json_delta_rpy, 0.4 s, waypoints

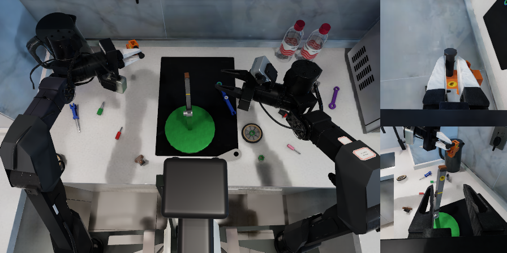R 389 -111 361, 41 91 -11, 91 -41 -3, 35. L 497 120 334, 46 -84 -27, -25 17 -95, 10. Camera 74 -20 929, 32 0 -95, -4 -100 -1

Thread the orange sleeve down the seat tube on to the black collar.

{"right": {"position": {"x": 0.1, "y": 0.6, "z": 0.3}, "rotation": {"roll": 0.0, "pitch": 0.0, "yaw": 0.2}}, "left": {"position": {"x": -62.8, "y": -77.8, "z": 60.0}, "rotation": {"roll": -10.4, "pitch": -4.6, "yaw": -14.8}, "grip": 0.00}}
